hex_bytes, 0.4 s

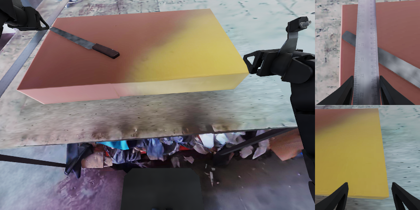R 326 289 353, -13 46 88, 99 1 14, 63. L -492 294 559, -2 72 69, 100 1 2, 37. Base. Camera 503, -1 86 50, 100 1 0

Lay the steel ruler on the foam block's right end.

8008008008008008005B7889AE58C87347F0889C34800800800
